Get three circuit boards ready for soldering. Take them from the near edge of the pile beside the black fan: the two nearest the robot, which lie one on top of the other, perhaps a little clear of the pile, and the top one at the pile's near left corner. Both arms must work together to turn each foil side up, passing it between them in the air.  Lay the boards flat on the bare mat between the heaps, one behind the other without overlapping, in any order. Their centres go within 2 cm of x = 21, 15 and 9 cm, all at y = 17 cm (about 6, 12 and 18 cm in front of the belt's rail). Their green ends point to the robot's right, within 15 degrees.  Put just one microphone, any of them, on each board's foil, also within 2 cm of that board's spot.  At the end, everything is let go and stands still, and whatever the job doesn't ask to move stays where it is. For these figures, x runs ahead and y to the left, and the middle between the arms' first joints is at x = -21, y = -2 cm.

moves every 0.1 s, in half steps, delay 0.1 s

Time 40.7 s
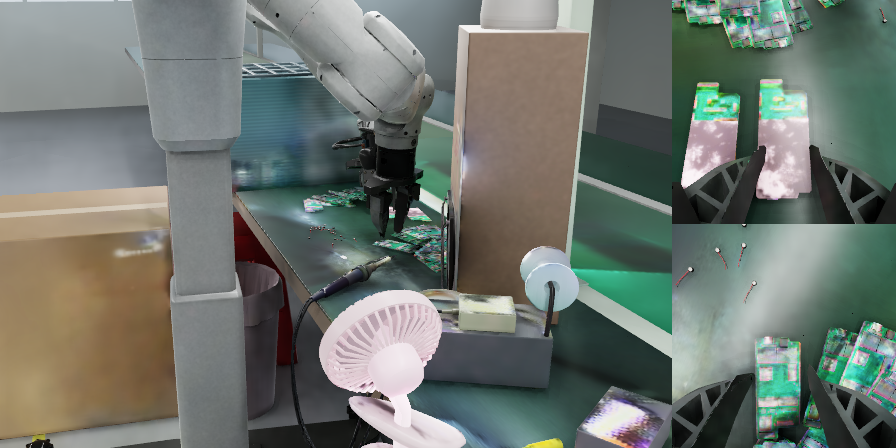C518 R523605558497600507570497572047e509521478 L524609602510588454402500479038e457500644

hold
hold
hold
hold
R500504500 L500500500500500500516
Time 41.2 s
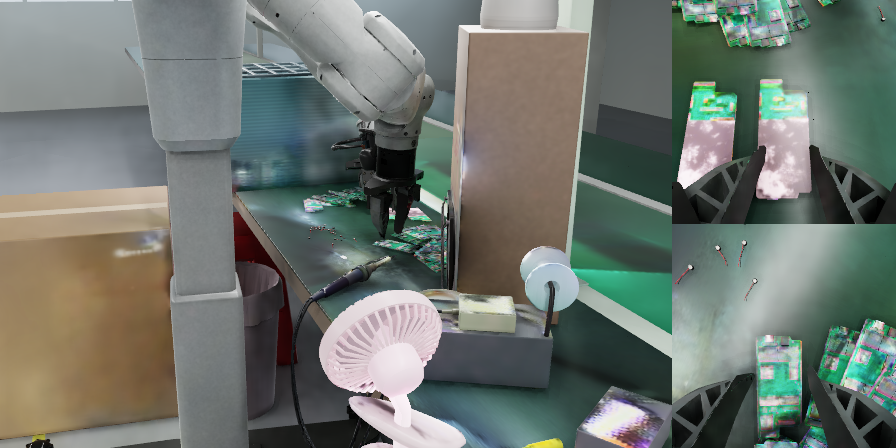C518 R523605557497600506570498572047e509521478 L524609602510588454402500479038e457500644

R500506500498498500500 L500500500500500500516
R500508500 L500500500500500500512
R500506502496498499500
R502506500e512488511
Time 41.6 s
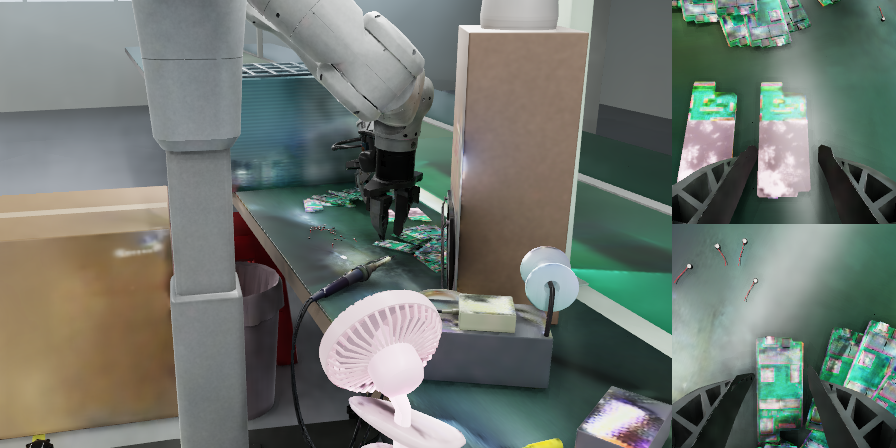C518 R523606557497600505569498572047e509520479 L524609602510588454402500479052e457500644

R502506500496498499500e514486512
R507506498
R502506500496498499500
R502506500
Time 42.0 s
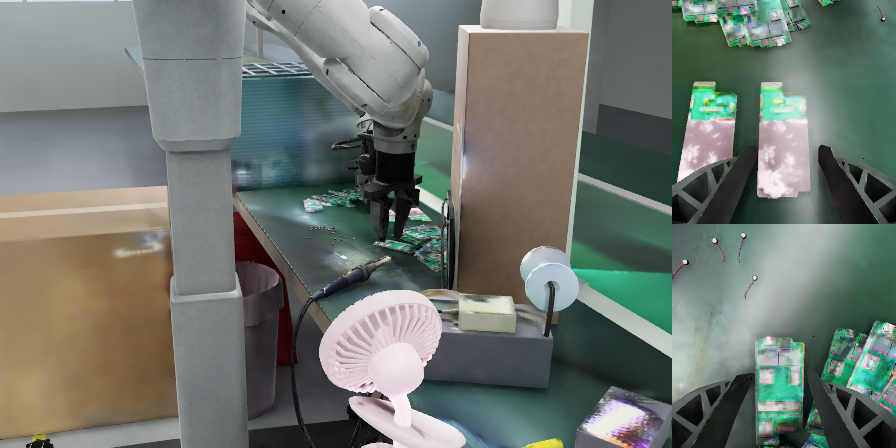C518 R523608557497600503569500573047e510519480 L524609602510588454402500479052e457500644

hold
R502504499
Re510490502
R500504500e510488502
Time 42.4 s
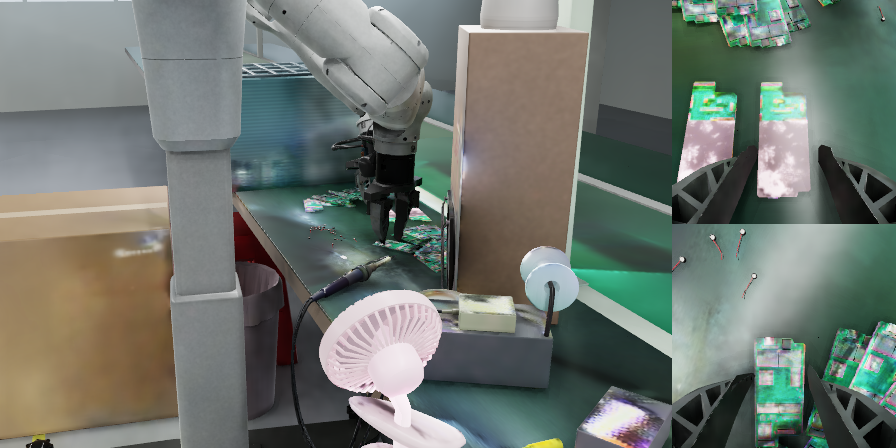C518 R523609557497600502568500573047e511519481 L524609602510588454402500479052e457500644

R506504499
R504504501
R502504500
R500504500
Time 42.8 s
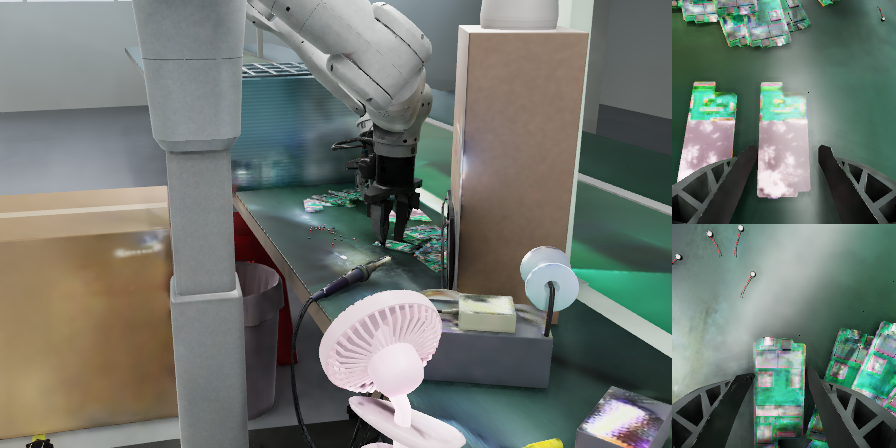C518 R524610557498600502568500573047e511518482 L524609602510588454402500479052e457500644

R498504501
R498506501
R500500500
hold
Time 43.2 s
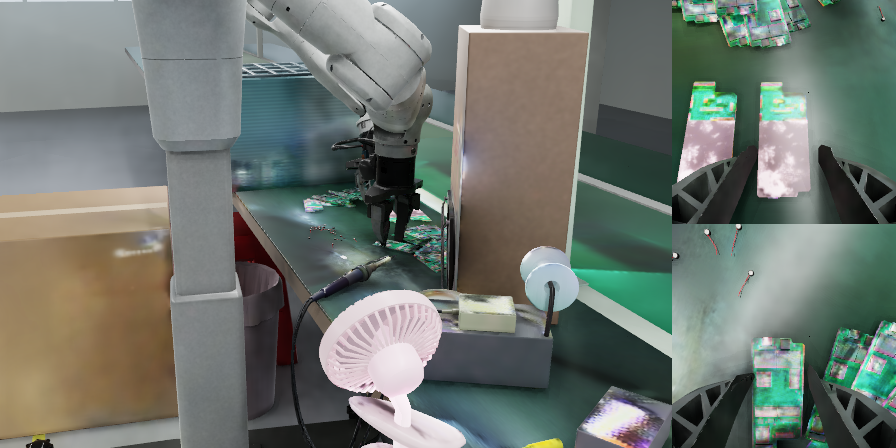C518 R524610557498600502568500573047e511518482 L524609602510588454402500479052e457500644

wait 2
R500500500500500500482
R500502500500500500482
R500502500500500500489
R500500500500500500492
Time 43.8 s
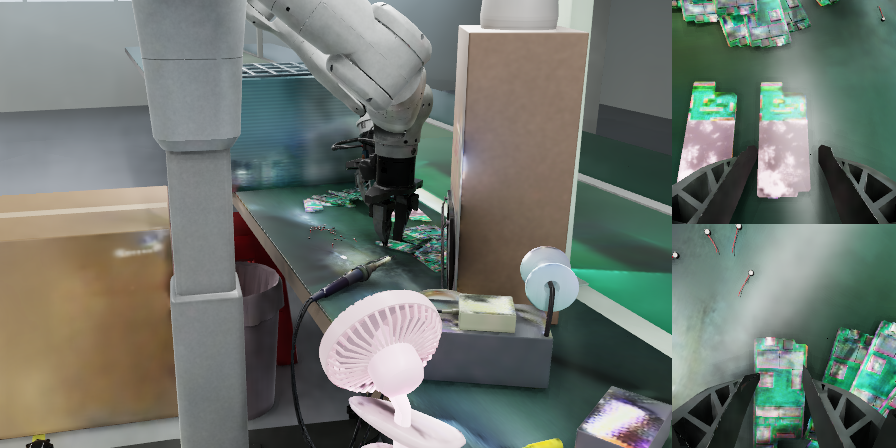C518 R524610557498600502568500573038e511518482 L524609602510588454402500479052e457500644

R500500500500500500492
R500500500500500500492
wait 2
R492494506 L499488498
R484486515 L499476496
R484480517510498494490 L498470491491492510500
R490476514520494486490 L499472487481484520500
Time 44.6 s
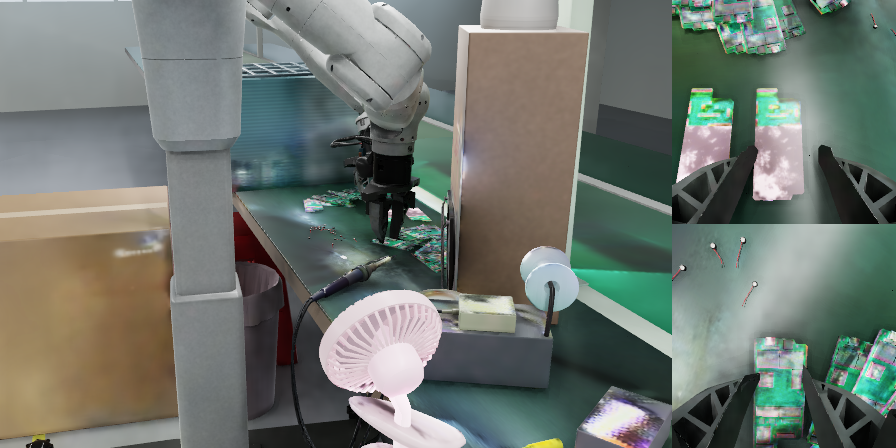C518 R522608559498600503568499573038e511518481 L523607601509588453402498478052e457499644

R488478505527494484490 L500476484478482523500
R485476509529492484490 L499476479478482523500
R486476507529492484490 L496478476476482523500
R485474509529492484490 L496480476475482525500
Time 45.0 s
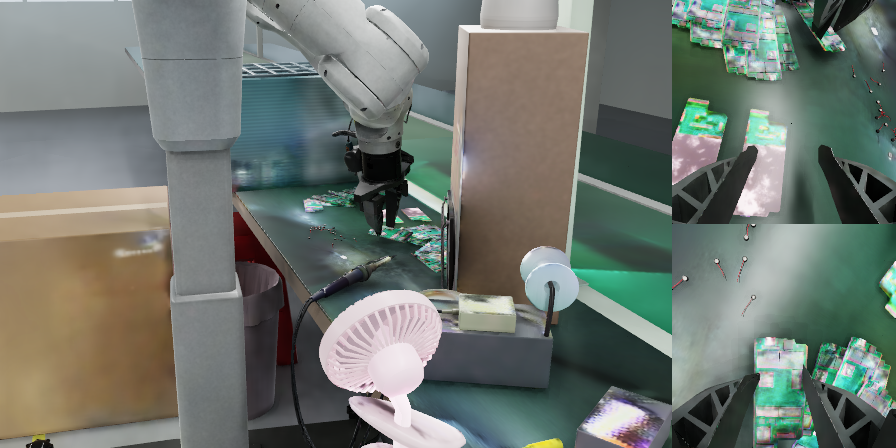C518 R521604560510597521563477574038e508519470 L522601597501580440408478469052e459500643

R484476506529494484490 L494480476477482525500
R486476507530494485490 L496478476477482525500
R486476505529492484490 L494478476477482525500
R487476503529492482490 L494480476477482525500
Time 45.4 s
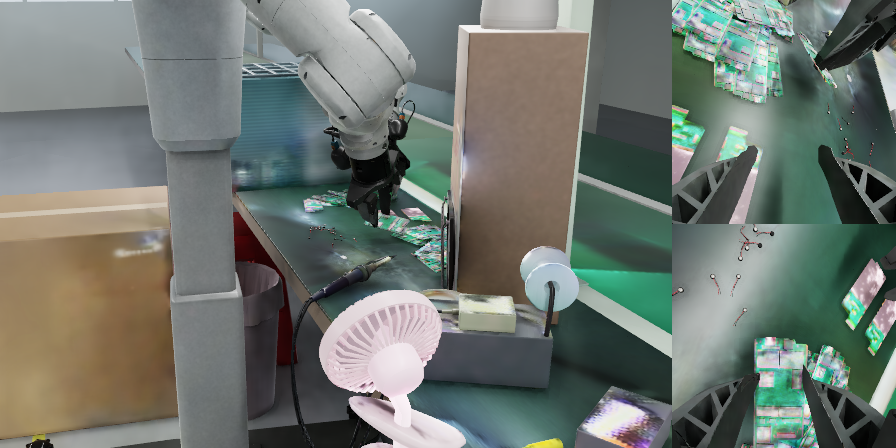C518 R519599562520589542555455570038e503519458 L520597592496568427419455463052e461503641

R486476505529494484490 L492480475475482525500
R483480502526494486490 L494480476475482525500
R485478504527492484490 L494480476477482525500
R483480502529492484490 L494478476477482525500
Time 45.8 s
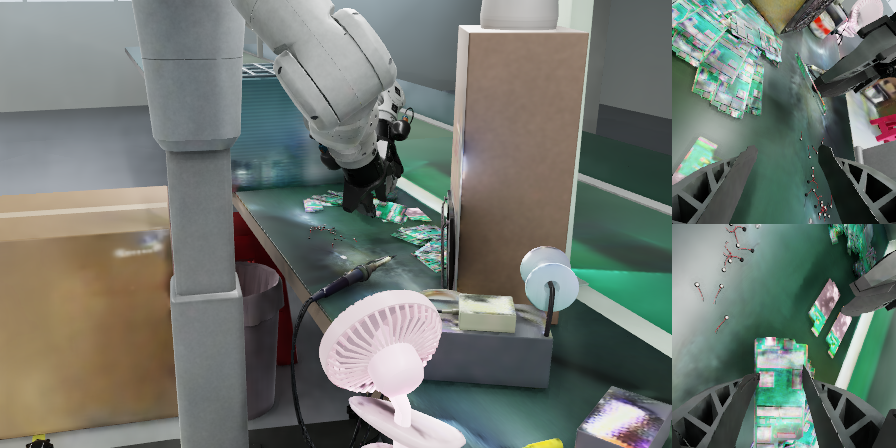C518 R518594563528575560545434561038e496518448 L518592587495554416433435463052e461506639

R485480501529494484490 L492478475475482525500
R485482501527494484490 L492480475475482525500
R485482501527494484490 L492480475477482525500
R487484501527494484490 L492480475477482525500
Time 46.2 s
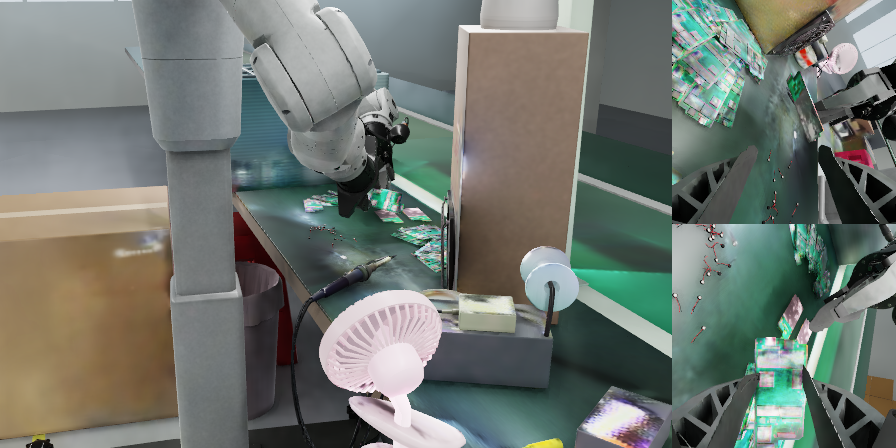C518 R516588564533556576532418546038e491518442 L517588582498538407451419468052e460509637

R488484499527492484490 L492478475475482525500
R488484499527492484490 L492478475475482525500
R490484500525494483490 L491478477475482525500
R489484502525494483490 L489478477475482525500
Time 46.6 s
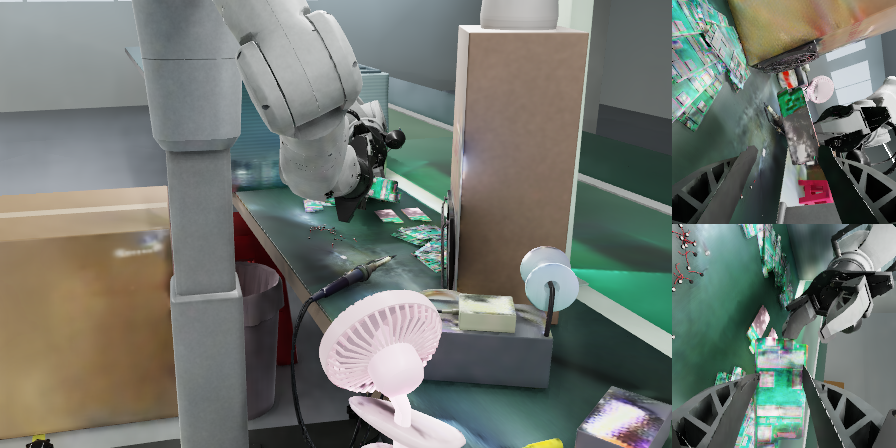C518 R513583565535532588517405527038e487519440 L516583576506520402473406479052e457513636

R489482503527494484490 L489480479475482525500
R489484502527494484490 L489480479477482527500e481504504
R487484503527492484490 L489480479477482527500e478502505
R489484503527492484490 L486480480477484525500
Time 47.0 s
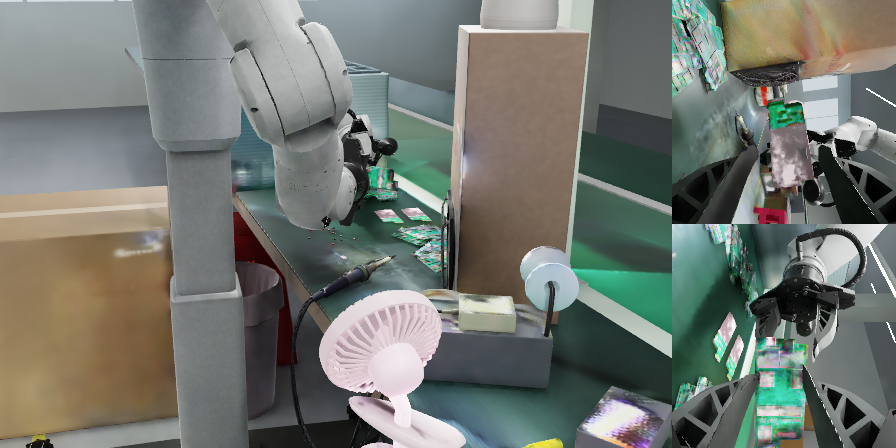C518 R511578566532509594504400508038e485521442 L514578571517505402493400494052e453514636

R494494501515496491490 L490490489486490515500
R498502500 L495498497495498505500
L501498502
hold
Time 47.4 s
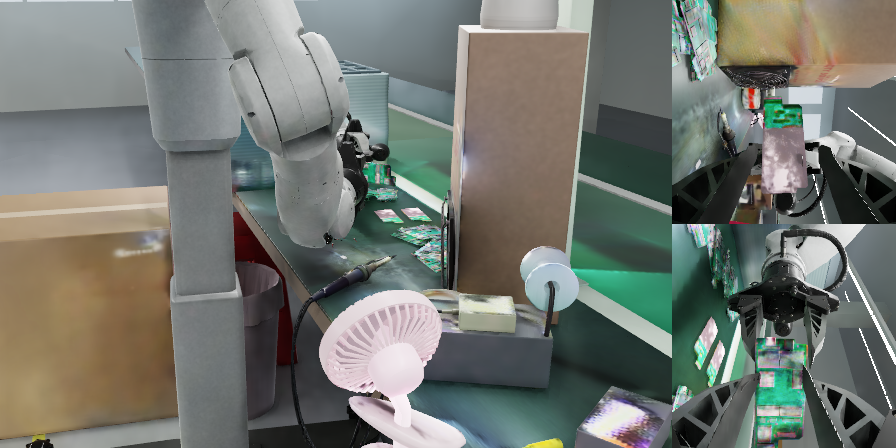C518 R511577566531502595501400502038e485523444 L513577570521500402500400500052e451515637

L502496500
L502496500
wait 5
L502500484500508500500e514504493
L507500452501522502500e543512477
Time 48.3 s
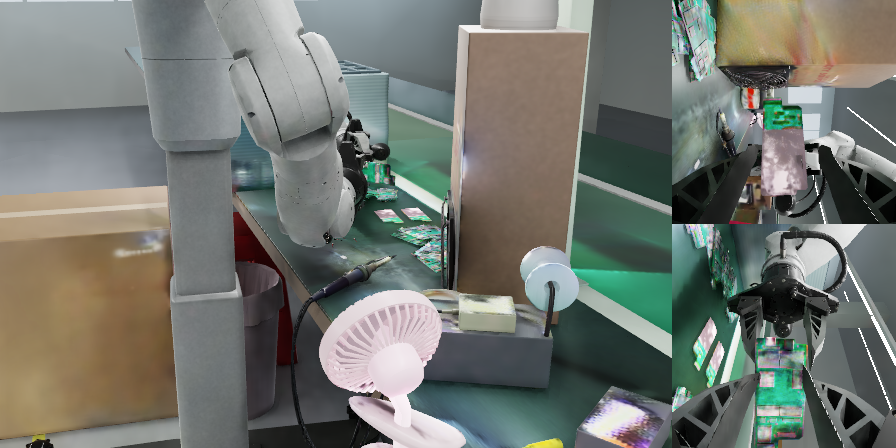C518 R510577566531502595501400501038e485523444 L513577569519500402500400500052e452515636

L510500441501526502500e552514472
L509496463500516500500e533508481
L502500490
hold
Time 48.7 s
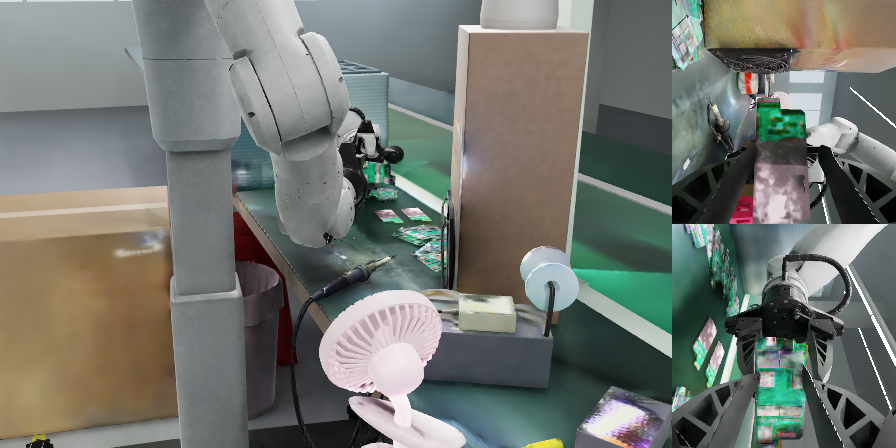C518 R510577566531502595500400501038e485523444 L514576562507501400501400499052e458516633

L499502498
L499502498
L497504497
L499502498
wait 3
L498500500500500500477
L500500500500500500477
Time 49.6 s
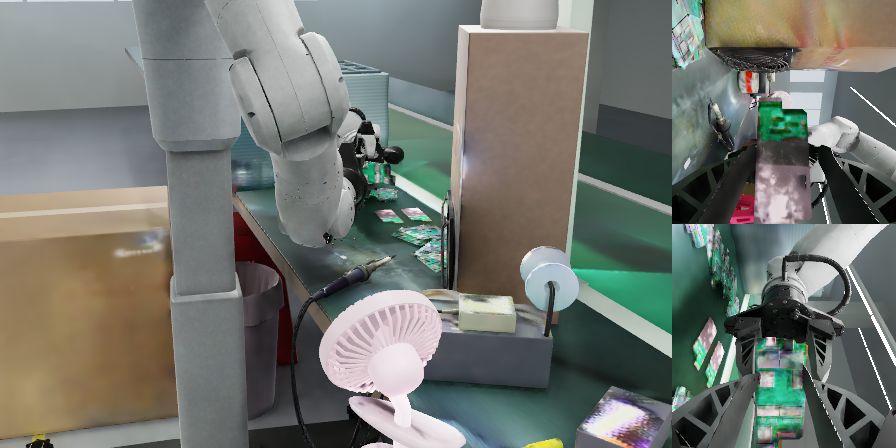C518 R510577566531502595500400501038e485523444 L514577562507501400502400499048e458517633

L500500500500500500486
L500500500500500500492
L500500500500500500492
L500500500500500500492
R500502500500500500514
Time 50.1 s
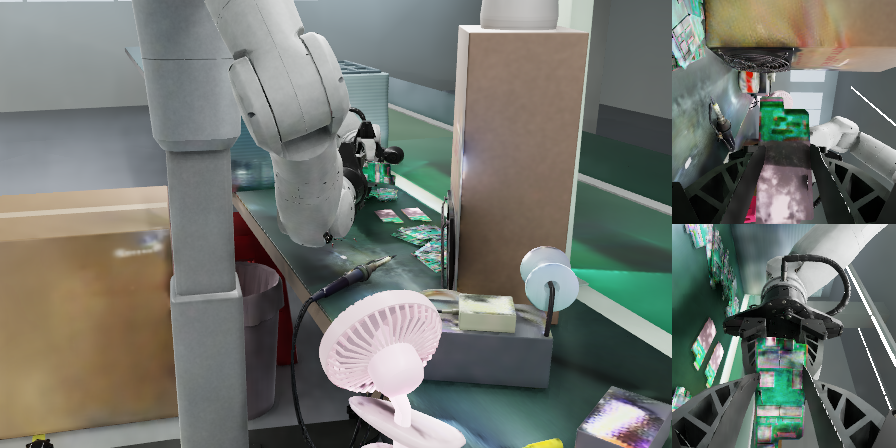C518 R510577566531501595500400501038e485523444 L514577562507501400502400499038e458517633

R500502500500500500510
R500500500500500500507
hold
hold
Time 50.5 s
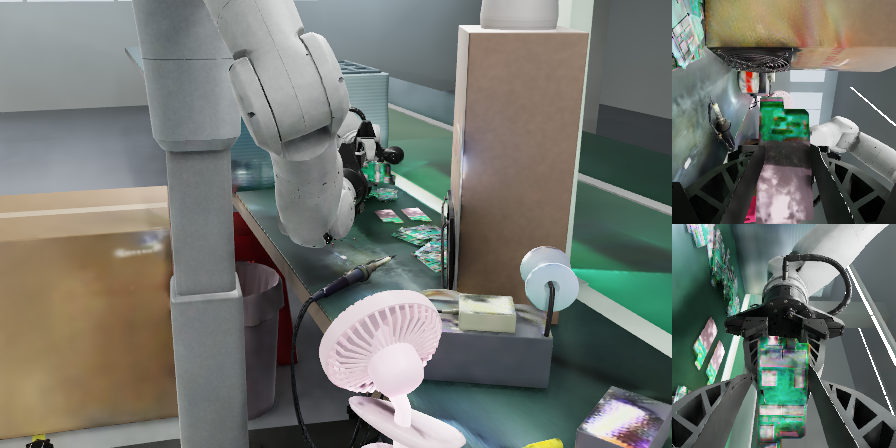C518 R511577566531502595500400502047e485523444 L514577562507501400502400499038e458516633

hold
R496500491 L498508510509506490490
R495498480 L496518517515512479490
R494500482 L502510519512508484490
R494496484 L502512517514508483490
R490490481 L497518520518514478490
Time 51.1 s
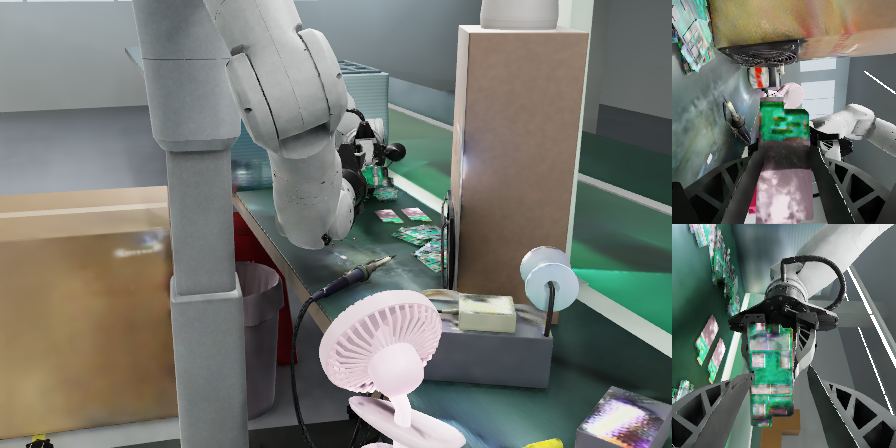C518 R510576563531501595500400501047e484522441 L513580565500510401489401490038e460515633

R494494484 L500510518512510484490
R493492486 L502510517513508482490
R494488482 L497518520518512478490
R493490486 L500512518514510483490
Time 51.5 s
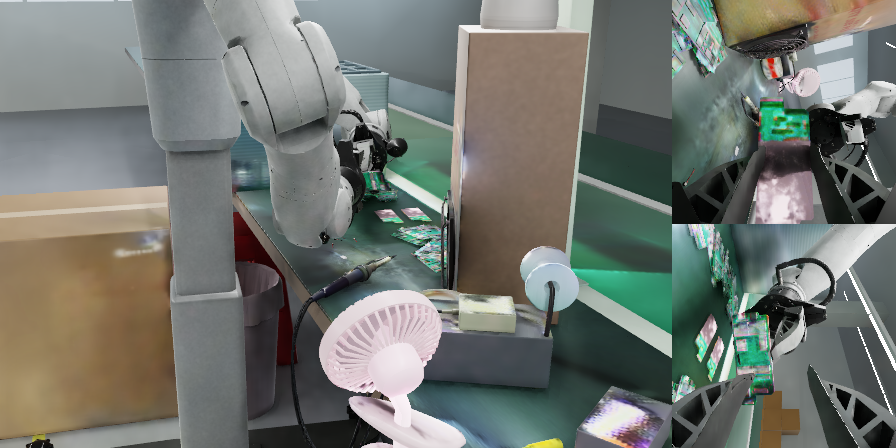C518 R509574559531501595500400501047e484519439 L512583568494521403474405481038e461513635

R493490486 L502510519514510483490
R494488484 L499516522518512478490
R495492486 L500510518512508484490
R493490486 L500512518514510485490
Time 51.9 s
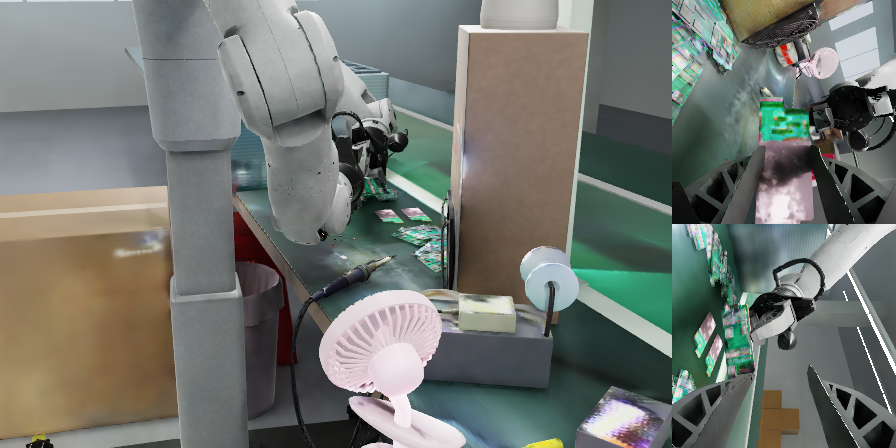C518 R509572557531501595500400501047e483517436 L512586571491531405462411475038e462510636

R492486482 L497518522518514478490
R495490486 L502510517513508482490
R495490486 L500510518514508483490e503478513
R494488482 L497516522518514478490e500474516
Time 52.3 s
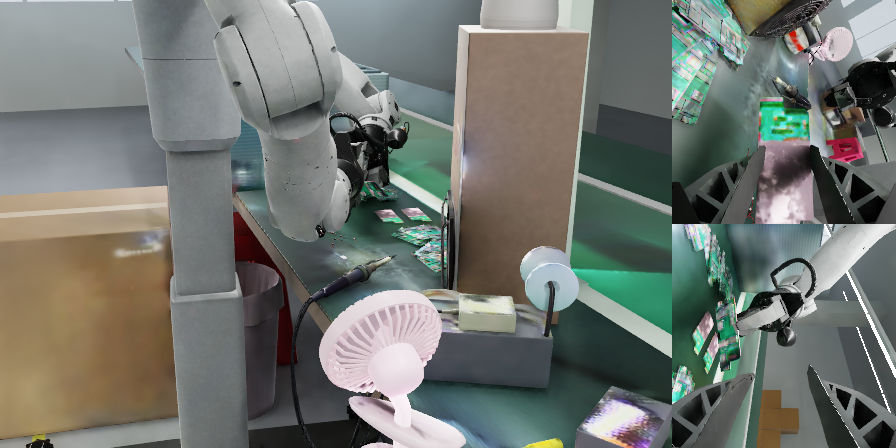C518 R508570554531501595500400501047e483514433 L511589574489543410448421469038e461507638

R493492486 L500510518513510482490
R493490488 L500510516513508482490
R494486484 L497518522518512478490
R495490486 L498510518514510485490
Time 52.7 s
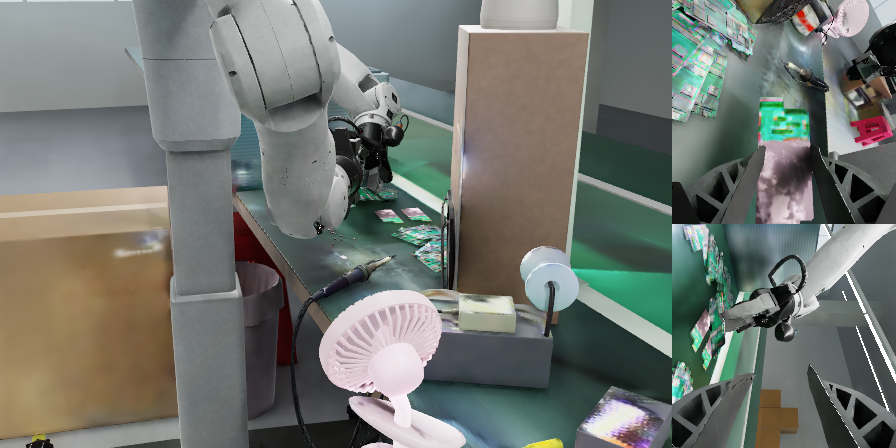C518 R508568551531501595500400501047e482512431 L511592578488553416436431466038e461504640

R493490486 L500510518514510485490
R492488482 L499516522518512478490
R493492486 L498510516513508482490
R493490486 L498510518512510484490
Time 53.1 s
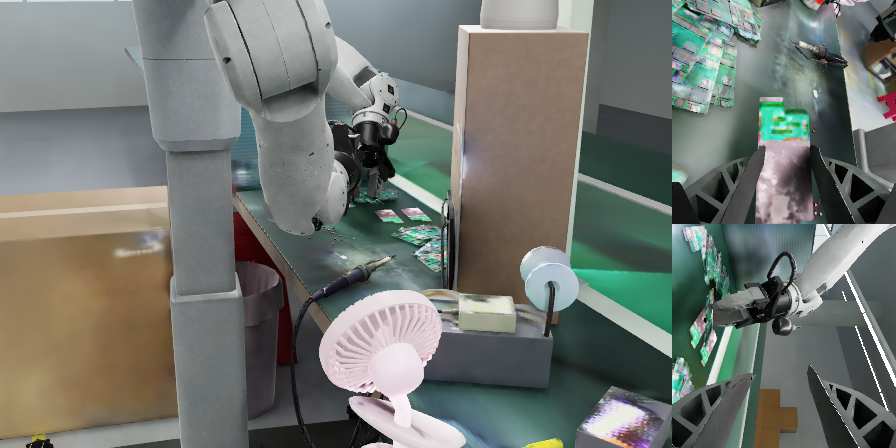C518 R507566548531501595500400501047e481509429 L511595581490563423425444465038e459501642

R494486482 L499516522518514478490
R495492486 L500510516513508482490
R493490488 L496510516512508484490
R492488484 L497516522517512480490
